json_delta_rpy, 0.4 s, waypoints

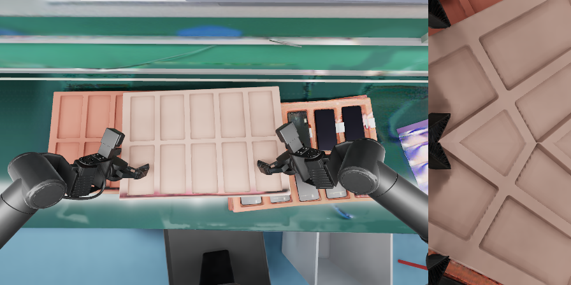R 360 -240 115, 27 26 -93, 47 -88 -11, 108. L 387 227 111, 24 -28 -93, -56 -82 11, 108. Camera 301 -31 930, 14 -2 -99, -10 -100 0

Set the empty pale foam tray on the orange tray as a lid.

{"right": {"position": {"x": -10.7, "y": -53.6, "z": 2.9}, "rotation": {"roll": 1.6, "pitch": 0.3, "yaw": 1.0}}, "left": {"position": {"x": -16.5, "y": -77.5, "z": 4.6}, "rotation": {"roll": -1.6, "pitch": 0.4, "yaw": -0.9}}}
